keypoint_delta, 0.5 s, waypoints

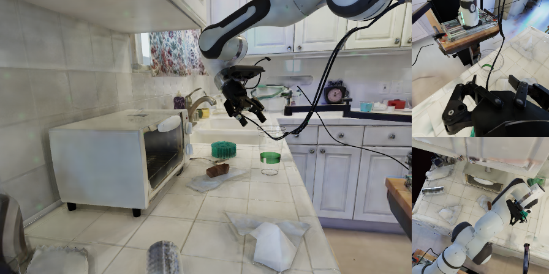R 160 147 789, 42 72 -55, -79 -1 -62, 88. Camera 301, -1 23 97, 100 3 0

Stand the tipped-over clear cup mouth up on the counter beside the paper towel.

R500499500506498500498498495
